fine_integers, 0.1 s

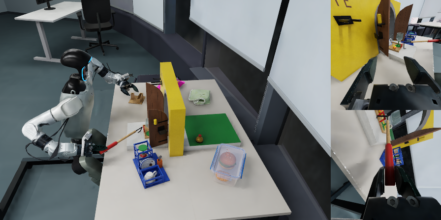R 139 -232 86, 95 20 -25, 31 -33 89, 18. L 267 188 153, 60 -78 -17, -80 -60 -1, 59. Camera 367 -1108 909, 6 82 -57, 100 -8 0
13939,-23235,8575,16285,13518,14543,1795,26660,18756,15298,18270,-9188,15518,5899

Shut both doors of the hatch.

14464,-22154,8486,16304,13481,14523,0,26651,18737,15284,18270,-9205,15532,6028
